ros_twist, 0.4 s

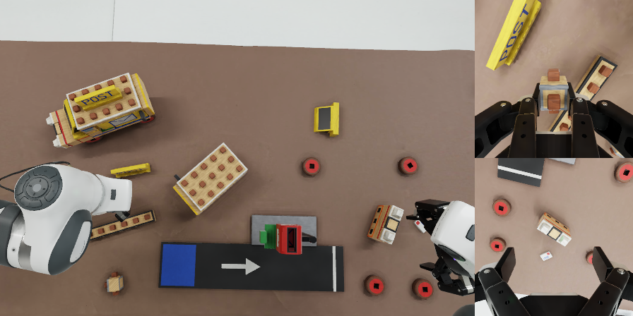R 385 -343 291, 1 0 -100, 98 19 1, 87. L 466 300 64, -3 0 -100, -72 -69 2, 32. Camera 450 10 878, 15 -2 -99, 0 -100 2

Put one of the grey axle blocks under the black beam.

right_twist: {linear: {x: 0.000, y: 0.000, z: 0.000}, angular: {x: 0.00, y: 0.00, z: 0.00}}
right_gripper: {position: 0.088}
left_twist: {linear: {x: -0.001, y: -0.001, z: -0.031}, angular: {x: 0.00, y: -0.01, z: 0.00}}
left_gripper: {position: 0.000}
